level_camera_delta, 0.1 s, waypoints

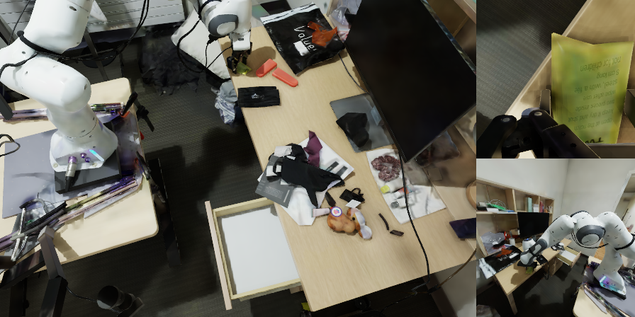R 4 1017 971, 0 100 -1, 63 1 78, 65. Camera 1024, 0 89 45, 100 0 0

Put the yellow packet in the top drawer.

R499504500501500499501
